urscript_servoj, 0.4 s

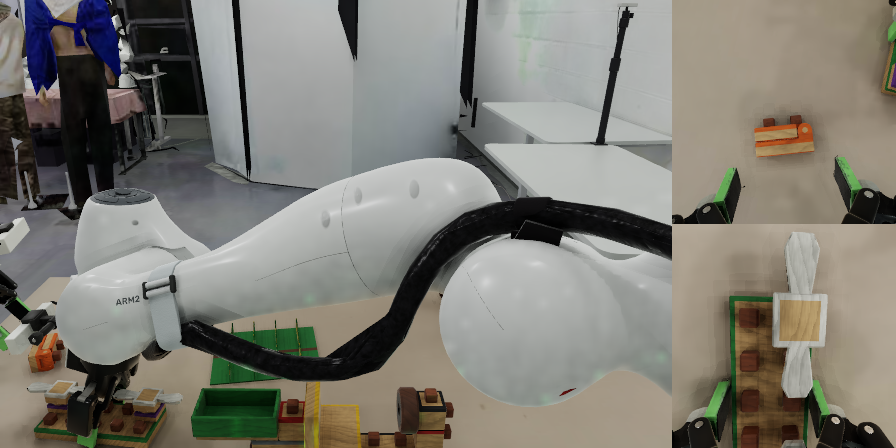R joints 42 56 24 -61 -15 126 -18, 438 296 10, 3 26 -97, 99 -12 0, 64. L joints 12 12 5 -118 -38 124 116, 583 478 62, 14 -48 -86, -96 -26 -1, 81. Camera -138 -20 528, 93 -1 -36, -1 -100 0
servoj([0.7395, 0.9701, 0.4274, -1.0711, -0.2668, 2.1997, -0.3146]) # right
rq_move(55) # right
servoj([0.2175, 0.2117, 0.0865, -2.0597, -0.6602, 2.1634, 2.0269]) # left
rq_move(0) # left

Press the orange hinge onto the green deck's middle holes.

servoj([0.7398, 0.9700, 0.4265, -1.0710, -0.2661, 2.1997, -0.3161]) # right
rq_move(180) # right
servoj([0.2030, 0.2431, 0.0747, -2.0708, -0.6848, 2.2084, 2.0391]) # left
